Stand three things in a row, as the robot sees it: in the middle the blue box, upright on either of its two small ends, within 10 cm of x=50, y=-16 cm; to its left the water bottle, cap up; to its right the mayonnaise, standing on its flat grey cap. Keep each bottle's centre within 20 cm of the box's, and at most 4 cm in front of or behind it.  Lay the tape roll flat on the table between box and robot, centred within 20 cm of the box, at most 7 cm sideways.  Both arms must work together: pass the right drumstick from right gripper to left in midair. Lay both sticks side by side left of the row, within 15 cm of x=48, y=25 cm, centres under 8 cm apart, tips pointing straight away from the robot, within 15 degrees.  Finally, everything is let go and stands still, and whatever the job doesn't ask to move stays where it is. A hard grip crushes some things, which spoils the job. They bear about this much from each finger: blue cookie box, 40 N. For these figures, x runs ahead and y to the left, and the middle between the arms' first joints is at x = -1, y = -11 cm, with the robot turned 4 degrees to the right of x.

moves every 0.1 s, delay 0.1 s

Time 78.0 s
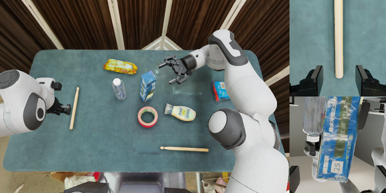C568 R525669350412503453547517413085e577618275 L407681308500600500600500500038e424544220

R516506465527494496473
R512504460527493495476
R510504457527493495486
R508504454527492495500
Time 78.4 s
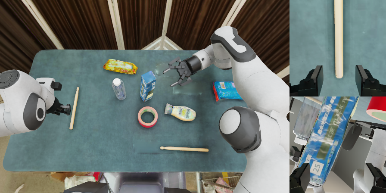C568 R529670345413518453550540423058e579604271 L407681308500600500600500500038e424544220

R508505453527491495500
R508505453526490495500
R507505453526490495500
R507505455526489495500
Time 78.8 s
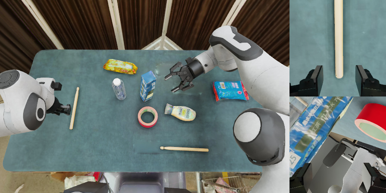C568 R530670337417533455556558440058e578588265 L407681308500600500600500500038e424544220

R507504455526489495500
R506504456526487495500
R505503457526487495500
R505503458526486494500
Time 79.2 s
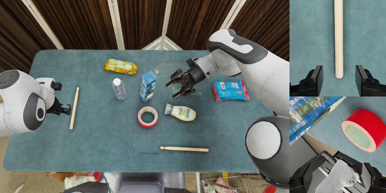C568 R531671328422546458562569462058e576574257 L407681308500600500600500500038e424544220

R505503459525485494500
R506503460525484494500
R506502460524483494500
R506502461524483493500
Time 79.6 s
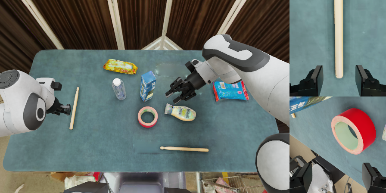C568 R531672320429559461567573489058e571563248 L407681308500600500600500500038e424544220

R506502462524482493500
R506502462523481493500
R506502462523481492500
R507502463522480492500
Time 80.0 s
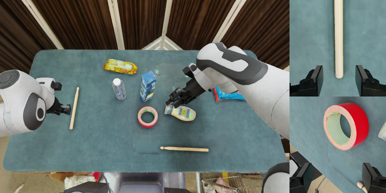C568 R531672312438571466570570516058e565555238 L407681308500600500600500500038e424544220

R508502463522480492500
R508502464521479491500
R508502464520478491500
R508502465520478490500
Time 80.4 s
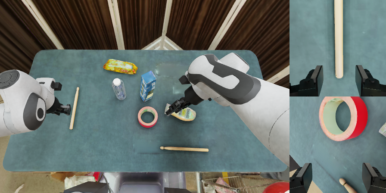C568 R532673304447580472568559542058e558549227 L407681308500600500600500500038e424544220

R508502465519477490500
R508502465519477489500
R507502465518476489500
R505502466517476489500
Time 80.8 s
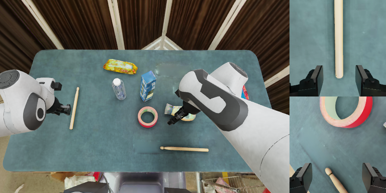C568 R533674296459588478561545565058e550545216 L407681308500600500600500500038e424544220

R504502466517476489500
R504502466516475488500
R504502466516475488500
R504502466515475488500
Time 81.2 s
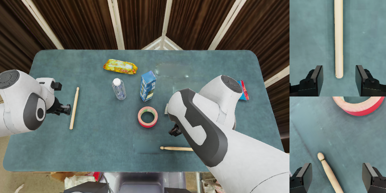C568 R534675288472595484547528583058e542543204 L407681308500600500600500500038e424544220

R504503466514475488500
R504504466514475488500
R504506466513475487500
R503510468512474487500
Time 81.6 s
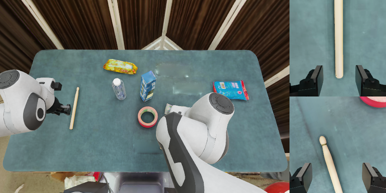C568 R535677279485598491529513595058e537544191 L407681308500600500600500500038e424544220

R503514469511474486500
R502510478508481490500
R502514486506487493500
R502515494504492496500
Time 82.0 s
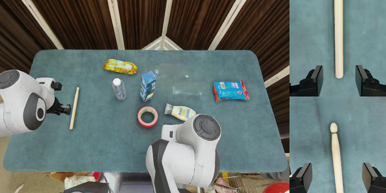C568 R535682271497600498511503599058e534546182 L407681308500600500600500500038e424544220

R500517498502494497500
R497518499500495499500
R495518500500495499500
R494516501499495500500
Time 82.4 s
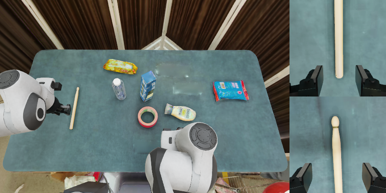C568 R537685271499600501509499600058e534545184 L407681308500600500600500500038e424544220

R494515501499495500500
R495514501499496500500e500497524
R496514501499496499500e500498524
R496512501499496499500
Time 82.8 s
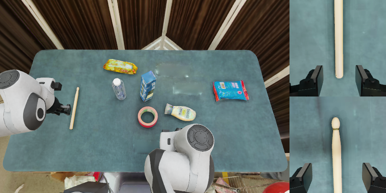C568 R536689271500600501507499600058e535544188 L407681308500600500600500500038e424544220

R496509501499497500500
R496506501
R496504501
R497503502
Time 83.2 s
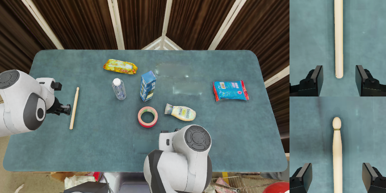C568 R536690270501600500506499600058e535544191 L407681308500600500600500500038e424544220

R497503502
R497503502
R497502502
R497501502
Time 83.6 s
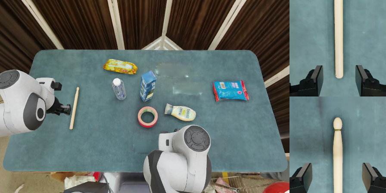C568 R536691270501600500505500600058e535544192 L407681308500600500600500500038e424544220

R498500503
R499499502
hold
hold
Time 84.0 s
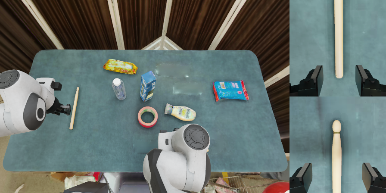C568 R535691271500600500504500600058e535544194 L407681308500600500600500500038e424544220

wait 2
R500509499
R500517499
R499526498
R499532497
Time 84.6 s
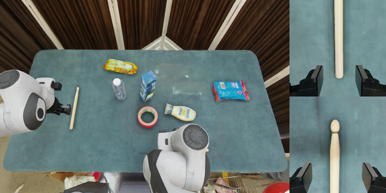C568 R536693272501600501502499600058e537544199 L407681308500600500600500500038e424544220

R498534496
R497532496499503502500
R495528496499503502500
R495524496499504503500
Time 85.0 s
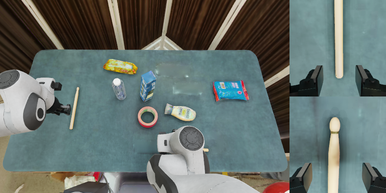C568 R536701272502600501501499600058e541544211 L407681308500600500600500500038e424544220

R494518496499504503500
R495514497499504503500
R496509499499504502500
R496505500500504501500
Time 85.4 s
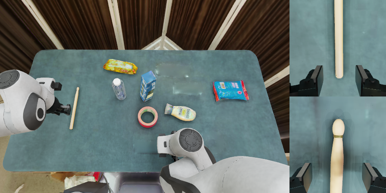C568 R536706270500600500501500600058e551546221 L407681308500600500600500500038e424544220

R494502501500504501500
R495500500500503500500
R496500500
R496500499
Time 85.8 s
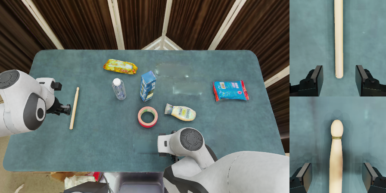C568 R536707271500600500502500600058e552546223 L407681308500600500600500500038e424544220

R497500499500502500460
R499500499500502500460
R501500499500501500460
R502500500500501500460
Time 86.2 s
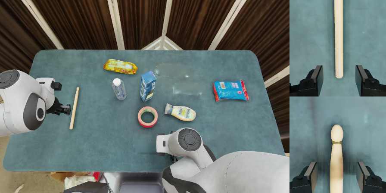C568 R535707271500600500504500600035e552546223 L407681308500600500600500500038e424544220

R501500500500501500465
R500500500500500500475
R500500499500500500484
R500500499500500500485
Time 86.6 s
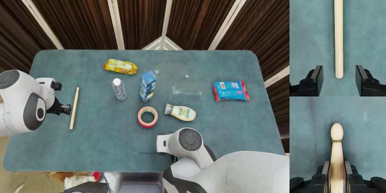C568 R535707271500600500504500600015e552546223 L407681308500600500600500500038e424544220

R500500500500500500485
R500500499500500500485
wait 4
R500495499
R500489499
R502477499
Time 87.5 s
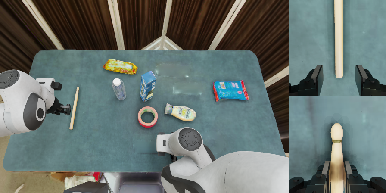C568 R533706271498600499507501600015e550546221 L407681308500600500600500500038e424544220

R507467498501497498490e447490429
R510452497501496497490e442492401
R507438498501496497490e444498380
R502445501503495497490e457501396
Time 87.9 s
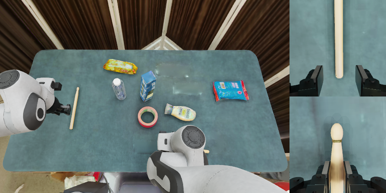C568 R535700270497600497508504600015e541545209 L407681308500600500600500500038e424544220

R502458504504495497490
R504476501503496497490
R506491496500497498490
R506498494
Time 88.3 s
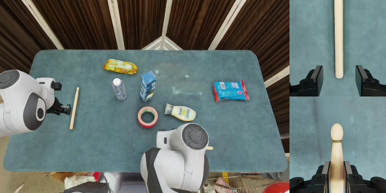C568 R534689272500600502506498600015e533545191 L407681308500600500600500500038e424544220

R504500495
R503499497
R502498499
R502498500
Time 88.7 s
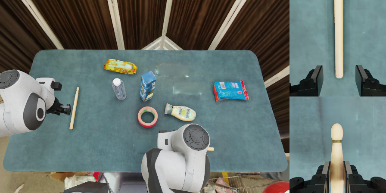C568 R535690270500600500504500600015e533545190 L407681308500600500600500500038e424544220

R502498501
R501499501
hold
hold
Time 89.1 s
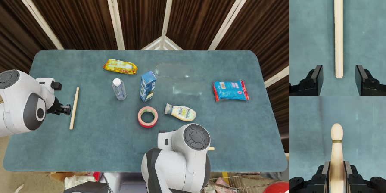C568 R535689271500600500504500600015e532545189 L407681308500600500600500500038e424544220

hold
hold
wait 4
R496490503500503501490 L505496499500505499516
R493480505500506502490 L509491497500510499516
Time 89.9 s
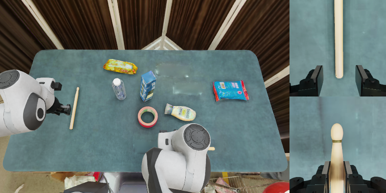C568 R535689270500600500504500600015e532545188 L407681308500600500600500500041e424543219

R485470513500513504490 L516484495500517498512
R477462521501520505490 L522479492500522497500
R479468520501518505490 L520481492499518496500
R476469522500520505490 L522479490500520496500
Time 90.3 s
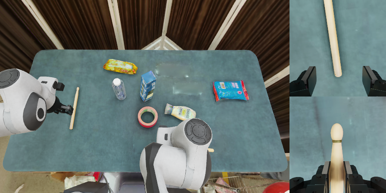C568 R531681274497600499516501599015e530546183 L411677308501600501599499483053e425543216

R474470522499523506490 L523478489500523495500
R472469524498526508490 L525477488500526495500
R470468526498528508490 L526475488500528494500
R469469526497528508490 L525475488500529494500
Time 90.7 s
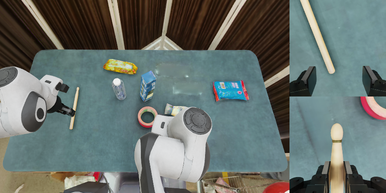C568 R524674280490600500537504593015e529547180 L416672306504600501592497461053e426542209

R469469525496529508490 L524475488501529494500
R469470524495529508490 L523476489501529494500
R469471524495529508490 L523477488501529494500
R470472525494528508490 L524478488502529494500
